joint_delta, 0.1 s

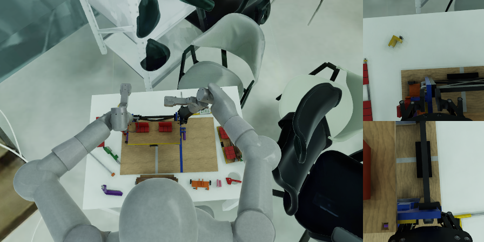R joints 71 18 -89 -42 30 14 61, 553 -52 78, 2 51 -86, 100 -5 0, 28. L joints -78 37 94 -84 -131 32 54, 553 163 128, 43 -3 -90, -3 -100 2, 18. Camera 18 -35 1278, 40 -2 -92, -7 -100 -1

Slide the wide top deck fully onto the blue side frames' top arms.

R498504500490500503491513 L479527489453468503537505
